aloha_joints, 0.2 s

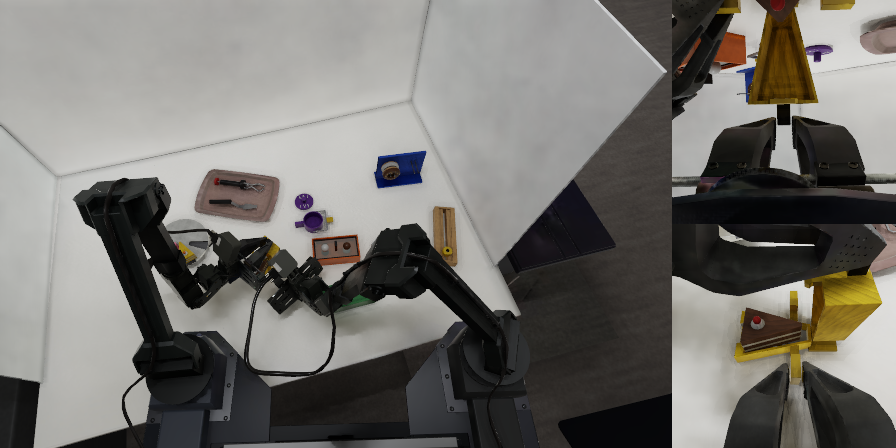R joints 68 41 31 31 -39 -12, 239 142 20, 57 59 -57, 72 -69 0, 8. L joints 2 31 70 45 -82 9, 287 160 102, 68 -67 -29, 71 71 3, 11. Camera -118 6 942, 47 -2 -88, -5 -100 -1
[0.039, 0.541, 1.230, 0.782, -1.426, 0.161, 0.16, 1.187, 0.719, 0.541, 0.535, -0.685, -0.214, 0.12]

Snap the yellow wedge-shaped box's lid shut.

[0.139, 0.386, 1.310, 0.864, -1.210, 0.113, 0.09, 1.187, 0.719, 0.541, 0.535, -0.685, -0.214, 0.00]
